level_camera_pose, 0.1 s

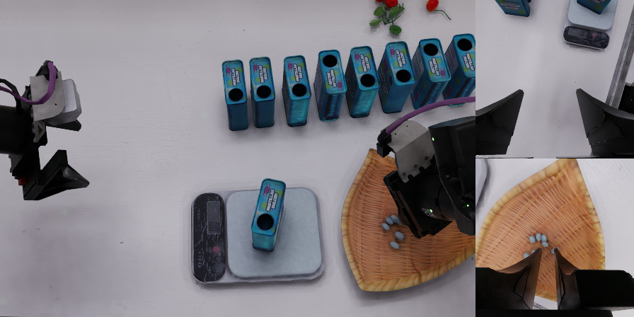R 224 802 247, -29 88 38, 82 2 57, 20. L -243 661 294, 74 65 18, 24 -1 -97, 86. Camera 855, -4 92 39, 100 4 0
R556701312471588538582502557020 L439665323574565518524499403086

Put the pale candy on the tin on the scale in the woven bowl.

R557700314473588540583501555021
